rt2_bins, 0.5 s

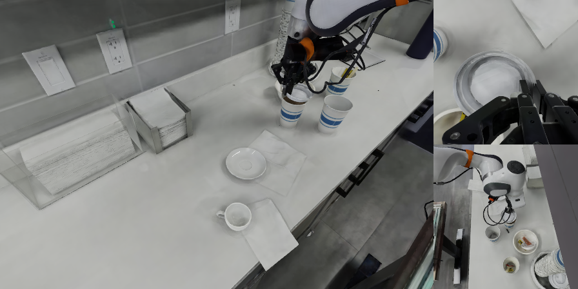R 611 22 148, -1 3 -100, 53 85 2, 11. Camera 271 598 574, 52 -44 -73, -64 -77 1

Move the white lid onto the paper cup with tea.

0 128 128 128 129 128 128 255
